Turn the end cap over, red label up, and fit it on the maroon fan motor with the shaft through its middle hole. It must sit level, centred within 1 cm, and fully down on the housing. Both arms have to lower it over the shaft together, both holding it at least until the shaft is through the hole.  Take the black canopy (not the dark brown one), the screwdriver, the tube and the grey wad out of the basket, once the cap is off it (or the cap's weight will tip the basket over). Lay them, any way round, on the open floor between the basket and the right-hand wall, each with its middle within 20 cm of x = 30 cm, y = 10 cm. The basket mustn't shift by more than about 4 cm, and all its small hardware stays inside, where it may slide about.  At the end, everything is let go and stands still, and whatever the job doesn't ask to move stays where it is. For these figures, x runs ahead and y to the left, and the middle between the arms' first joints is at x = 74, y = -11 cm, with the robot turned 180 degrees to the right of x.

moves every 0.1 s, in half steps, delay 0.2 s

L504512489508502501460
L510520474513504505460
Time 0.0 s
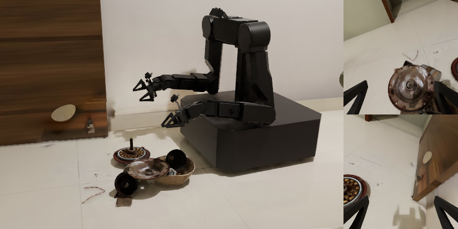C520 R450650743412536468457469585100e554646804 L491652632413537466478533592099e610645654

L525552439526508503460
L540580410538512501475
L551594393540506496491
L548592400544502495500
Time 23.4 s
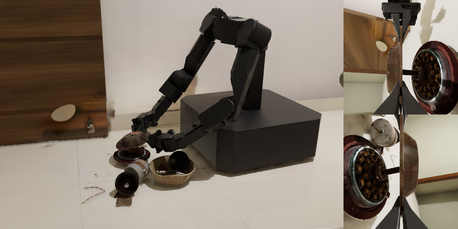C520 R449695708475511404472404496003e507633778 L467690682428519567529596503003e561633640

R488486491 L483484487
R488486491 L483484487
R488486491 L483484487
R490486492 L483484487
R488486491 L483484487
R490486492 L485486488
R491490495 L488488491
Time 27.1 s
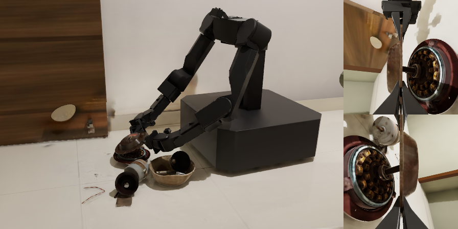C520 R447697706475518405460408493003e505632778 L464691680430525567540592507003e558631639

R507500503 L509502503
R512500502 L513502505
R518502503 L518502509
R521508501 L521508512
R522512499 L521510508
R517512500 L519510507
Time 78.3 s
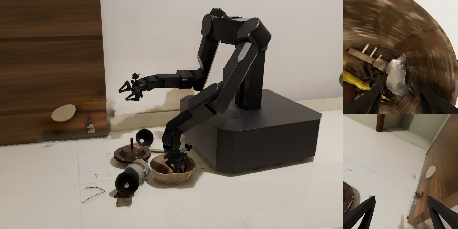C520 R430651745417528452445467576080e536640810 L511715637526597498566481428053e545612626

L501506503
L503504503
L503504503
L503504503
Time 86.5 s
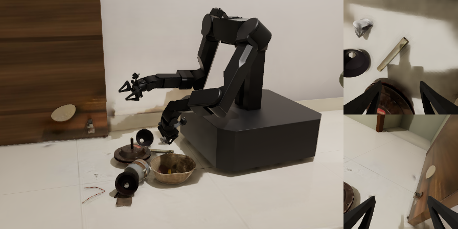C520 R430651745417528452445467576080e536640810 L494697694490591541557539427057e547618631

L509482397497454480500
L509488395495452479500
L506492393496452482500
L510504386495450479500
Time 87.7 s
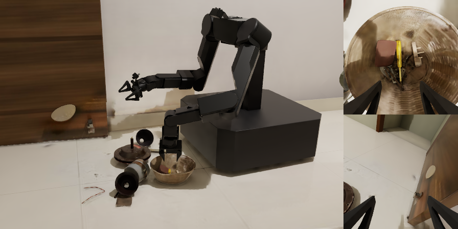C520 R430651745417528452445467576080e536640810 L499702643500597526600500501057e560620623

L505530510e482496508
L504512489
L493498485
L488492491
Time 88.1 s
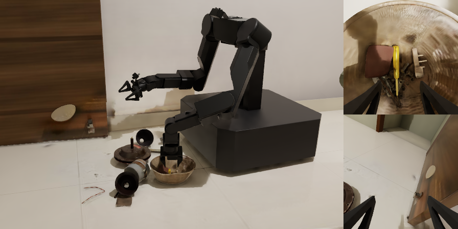C520 R430651745417528452445467576080e536640810 L500710646501596527600498503057e557621626

L489492494
L492492493
L489492494
L489492494
L491492495
L489492494
L489492494
L489492494
L491494495
L490492492
L493494495
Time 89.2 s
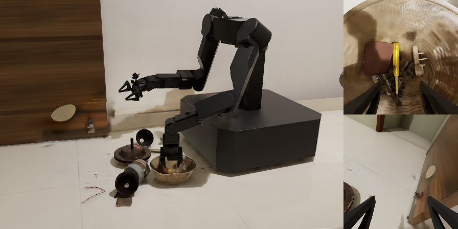C520 R430651745417528452445467576080e536640810 L500710646501596527600498503057e557621626

L494496493
L495496496
L496496494
L495496496
L495496496
L495496496
L495496496
L495496496
L495496496
L497498497
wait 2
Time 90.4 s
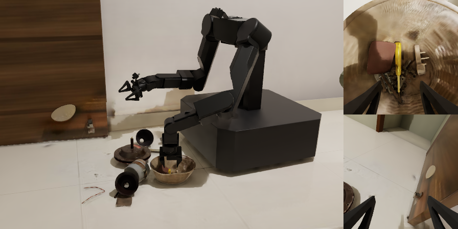C520 R430651745417528452445467576080e536640810 L499709645500596527600499503057e557621626

hold
L498518499499500502467
L497534501499500504467
L507532505498500499480
L508530512
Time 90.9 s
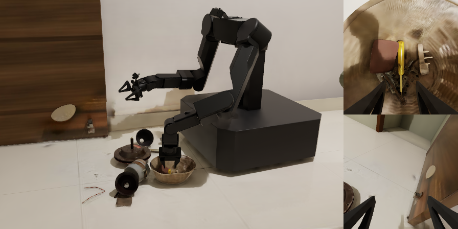C520 R430651745417528452445467576080e536640810 L498711645498596526600501504035e556621626

L505528510
L509530510
L506518507
L504514506
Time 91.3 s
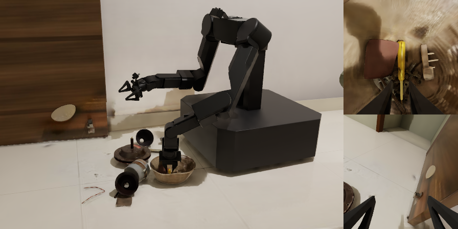C520 R430651745417528452445467576080e536640810 L498716645497597526600502504024e554622628

L500514504
L501518509
L501518509
L502514507
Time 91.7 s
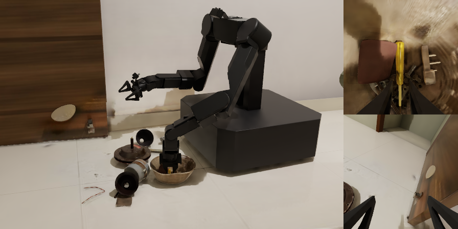C520 R430651745417528452445467576080e536640810 L498719646498597526600501504024e553622630

L503508503
L501504503
L501502503
L501502503
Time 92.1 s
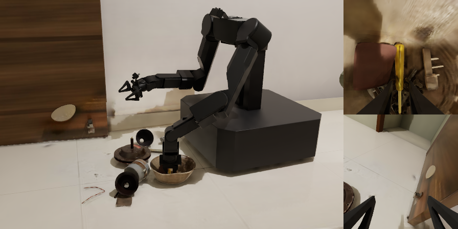C520 R430651745417528452445467576080e536640810 L498721647498597526600501504024e551622632

L500502504
L500502504
L501502503
L501502503
L501502503
L500502504
L500502504
L500502504
L500502504
L500502504
L500502504
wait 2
L503502503
L503502503499500502476
L503502503501500503476
L503500503502500501486
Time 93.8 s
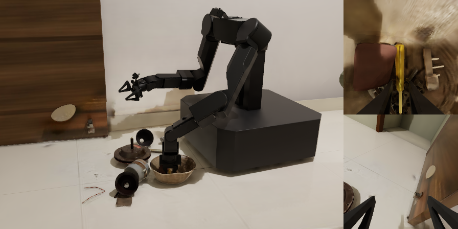C520 R430651745417528452445467576080e536640810 L498721647498597525600501504019e551622632

L506502502502500501488
L506500502502500501489
L506500502503500499489
L506500502
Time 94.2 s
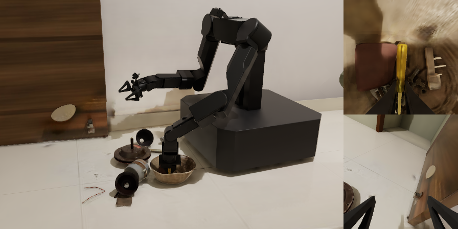C520 R430651745417528452445467576080e536640810 L498721646497597525600502504012e551622632

L504502500
L504502501
L506502500
L506502500
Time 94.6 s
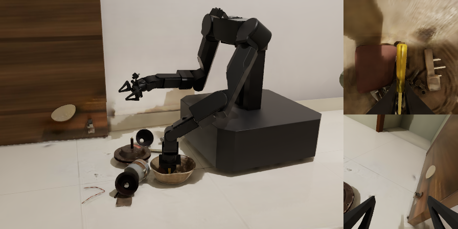C520 R430651745417528452445467576080e536640810 L498721647497597526600502504012e551622632

L504502500
hold
L504502500
L506502500
L506502500
hold
L503490499504500501490
L503482499508500501490
L501472496513500500490
L503466486515498501490
L504460478516498502490
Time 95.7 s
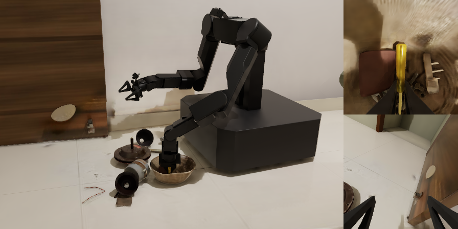C520 R430651745417528452445467576080e536640810 L498720649498595530600501503011e551622632

L499452480516498504490
L493442489518500504490
L491434501524500505490
L489428500500500504490
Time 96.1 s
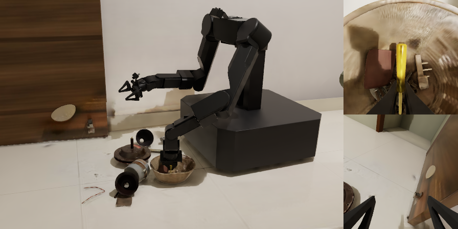C520 R430651745417528452445467576080e536640810 L499714650499591542600500504011e554620627

L493424497473500503490
L486422514478502509490
L491438524484502509490
L494460515487500506490
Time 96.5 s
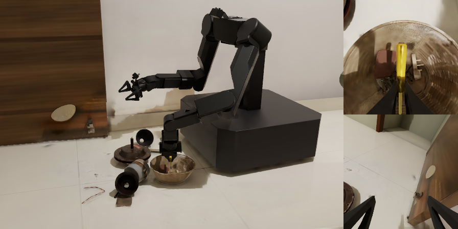C520 R430651745417528452445467576080e536640810 L499702650501593535600498504011e558620624

L492470522496500505490e511508504
L491482524e501500498
L495490502
L495492496
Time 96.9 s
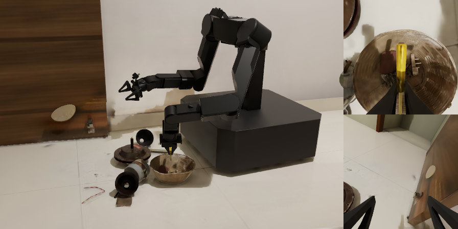C520 R430651745417528452445467576080e536640810 L499696652499596528600499505011e563624625

L494492498
L494492498
L497492497
L497492497
L496492499
L496492499
L494492498
L494492498
L497492497
L497492497
L494492498
L494492498
L496492499
L496492499
L494492498
L494490498
L497492497
L494492498
L494492498
L496492499
L497492497
L496492499
L496492511502508505490
L495492524504516508490
L494490545503532510490
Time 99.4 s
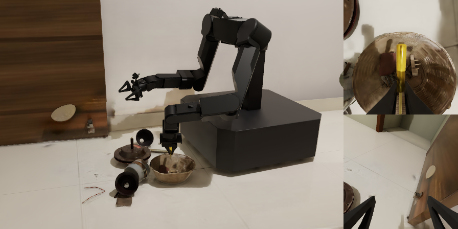C520 R430651745417528452445467576080e536640810 L499696653500596528600499504011e562623625

L490488562504544512490
L491488569503550514490e445452486
L496492573503552514490e445456494
L503492572504552512490
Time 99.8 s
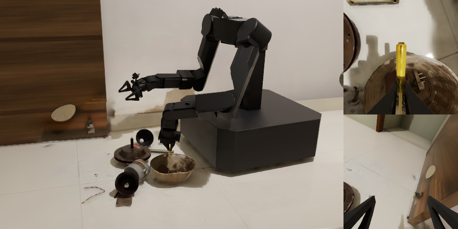C520 R430651745417528452445467576080e536640810 L497696666500594533598506481011e557620625

L502496575504550512490
L498494591508552512490
L494490602510552512490
L493492598508552514490
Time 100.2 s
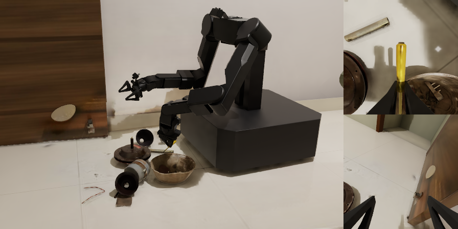C520 R430651745417528452445467576080e536640810 L498697678505594535586514451011e546614626

L497496593508552512490
L498510597507550511490
L495524599507548511490
L496546592505542508490
